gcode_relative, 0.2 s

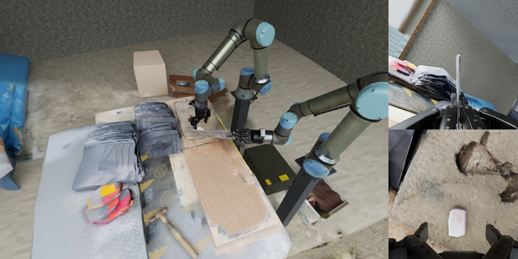R 505 -132 67, 0 0 -100, -95 -31 0, 87. L 463 143 218, 92 -40 7, -38 -78 49, 5. Camera 959 823 1057, -28 -66 -70, -92 40 0

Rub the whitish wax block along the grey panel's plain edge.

T2 G91 G1 X0.3 Y11.1 Z-14.2 A8.3 B-2.3 C-4.7 S0.3
